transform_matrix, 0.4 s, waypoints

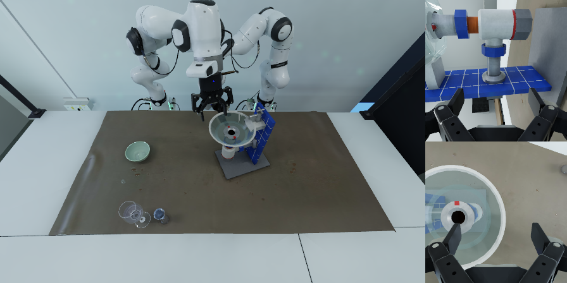R 594 -10 409, 33 12 -94, 31 -95 -1, 87. L 390 82 174, 89 45 -13, -13 -4 -99, 87. Camera 1044 -33 878, -59 3 -81, 2 100 2
right matrix: 0.891 0.315 0.327 0.594 0.292 -0.949 0.118 -0.010 0.347 -0.009 -0.938 0.409; gripper: 0.087
left matrix: 0.446 -0.129 0.885 0.390 -0.895 -0.040 0.445 0.082 -0.022 -0.991 -0.133 0.174; gripper: 0.087

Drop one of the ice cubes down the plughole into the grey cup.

right matrix: 0.882 0.343 0.323 0.604 0.322 -0.939 0.119 -0.075 0.344 -0.001 -0.939 0.414; gripper: 0.088
left matrix: 0.448 -0.129 0.885 0.390 -0.894 -0.041 0.447 0.082 -0.022 -0.991 -0.134 0.174
